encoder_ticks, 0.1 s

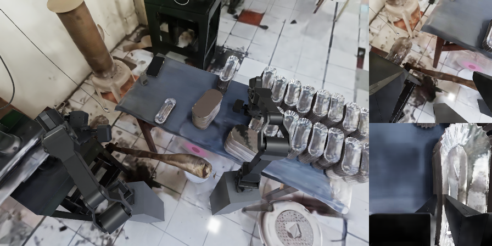R joints -14 93 62 -47 12 18, 308 -370 81, 16 -25 -96, -55 -83 13, 6. L joints 34 58 65 -66 23 33, 230 334 243, 62 -6 -78, -10 -100 0, 84. Camera -153 -2 915, 48 -3 -87, -10 -99 -2
1894,3105,2757,1513,2183,2249,6,2434,2707,2792,1295,2313,2423,84

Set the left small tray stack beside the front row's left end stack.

1892,3106,2746,1528,2181,2243,30,2434,2707,2792,1295,2313,2423,85
